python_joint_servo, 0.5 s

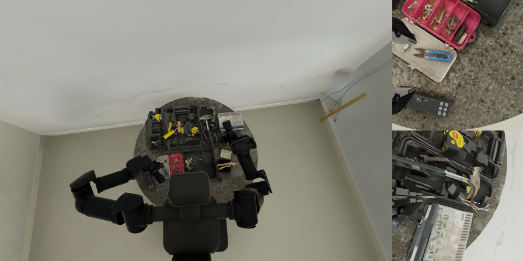R joints -8 -26 10 -110 -28 75 2, 475 -238 129, 53 20 -82, 33 -94 -2, 4. L joints -43 73 -89 -129 -33 9 -66, 238 239 115, -7 -5 -100, -60 80 0, 69. Camera 71 -38 1400, 33 0 -95, -5 -100 -1
right.servo_j([-0.144, -0.460, 0.176, -1.924, -0.487, 1.317, 0.038])
right.gripper.move(0.004)
left.servo_j([-0.758, 1.282, -1.552, -2.256, -0.569, 0.157, -1.145])
left.gripper.move(0.069)

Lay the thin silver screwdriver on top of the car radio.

right.servo_j([-0.485, -0.511, 0.354, -1.498, -0.462, 1.270, 0.164])
right.gripper.move(0.000)
left.gripper.move(0.070)
